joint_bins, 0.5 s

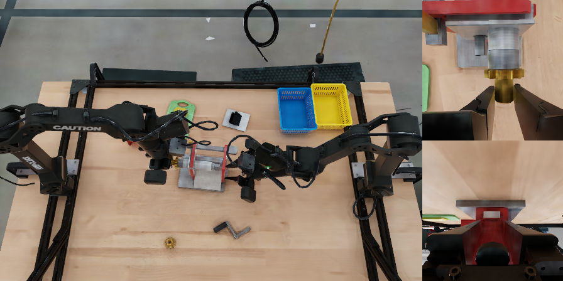R joints -5 103 34 33 1 2, 39 -42 43, 9 81 -58, -99 11 0, 32. L joints 11 92 69 -52 4 16, 44 127 120, -3 -25 -97, -99 10 1, 16. Camera -297 2 1028, 41 1 -91, 1 -100 -1

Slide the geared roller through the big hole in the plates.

128 128 128 128 128 128 102 127 134 135 128 128 127 0
